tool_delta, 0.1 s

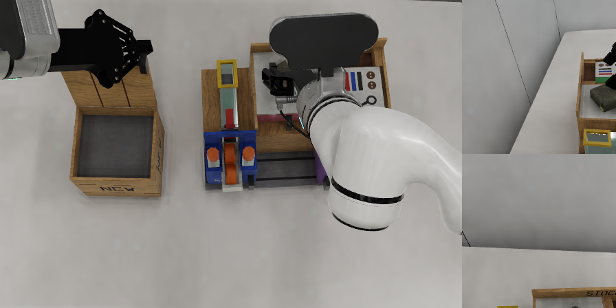R 88 712 318, -6 78 62, 100 2 7, 61. L -109 686 337, 73 60 32, 25 19 -95, 0. Camera 905, 0 96 28, 100 0 0

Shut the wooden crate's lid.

R501527502500500503501 L500520488499496506500
